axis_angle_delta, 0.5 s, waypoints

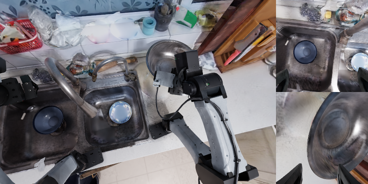R 169 -282 388, 44 -24 -86, 76 -41 50, 51. L 277 272 483, 47 -1 -88, -2 -100 0, 98. Camera -1 -2 907, 31 -20 -93, -37 -93 7

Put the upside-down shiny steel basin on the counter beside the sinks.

right position: 0.2 -0.5 -1.1; rotation: -0.90 0.04 0.44 1.3; gripper: 5.1
